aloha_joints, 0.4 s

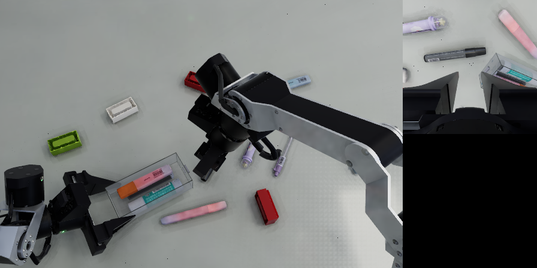R joints 32 112 79 -43 -7 -20, 347 -58 81, 15 24 -96, -79 61 3, 34. L joints -7 107 22 36 46 39, 278 124 24, 35 -77 -52, 91 41 1, 72. Camera 31 -16 719, 49 -3 -87, -7 -100 0
[-0.129, 1.859, 0.379, 0.633, 0.801, 0.688, 0.82, 0.551, 1.948, 1.385, -0.743, -0.124, -0.353, 0.39]

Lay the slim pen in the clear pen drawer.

[-0.133, 1.863, 0.379, 0.629, 0.805, 0.688, 0.71, 0.350, 1.967, 1.413, -0.886, -0.052, 0.219, 0.40]
